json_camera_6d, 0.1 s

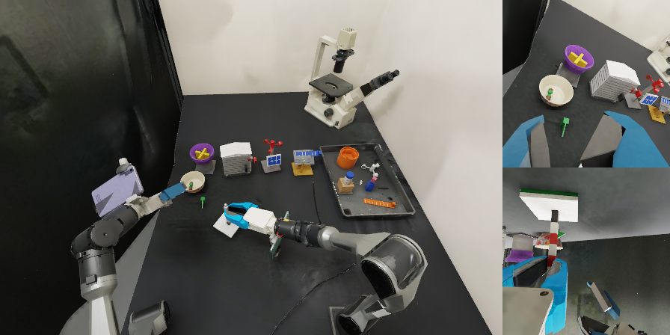R -84 156 849, -78 -10 61, -52 64 -57, 11. L -256 53 738, 17 -34 92, 88 -37 -30, 105. Camera 858, -1 -66 -75
{"right": {"position": [-0.084, 0.156, 0.849], "rotation": [0.336, 0.764, 0.551, -0.523, 0.638, -0.565], "gripper": 0.011}, "left": {"position": [-0.256, 0.053, 0.738], "rotation": [-0.446, -0.863, -0.237, 0.878, -0.370, -0.304], "gripper": 0.105}}

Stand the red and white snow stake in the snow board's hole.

{"right": {"position": [-0.086, 0.154, 0.850], "rotation": [0.339, 0.756, 0.560, -0.520, 0.646, -0.559], "gripper": 0.000}, "left": {"position": [-0.256, 0.053, 0.738], "rotation": [-0.446, -0.863, -0.237, 0.878, -0.370, -0.304], "gripper": 0.106}}
